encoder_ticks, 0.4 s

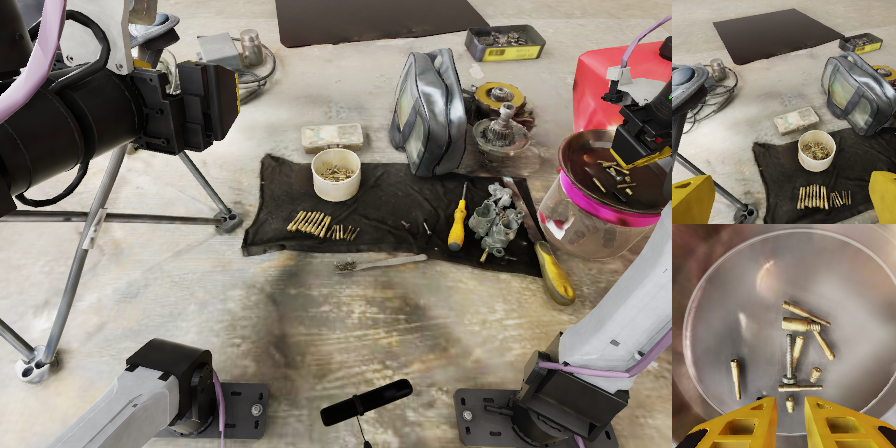R joints -28 109 106 -83 0 -42, 326 -407 180, 7 -4 -100, 23 -97 6, 14. L joints -11 37 68 -50 3 1, 207 181 380, 92 -23 -32, -25 -97 0, 79. Camera -106 25 567, 61 3 -79, 3 -100 -1
1726,3284,3258,1104,2050,1570,14,1918,2465,2825,1479,2077,2060,79

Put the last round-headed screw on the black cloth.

1726,3275,3248,1109,2050,1572,14,1918,2465,2825,1479,2077,2060,80
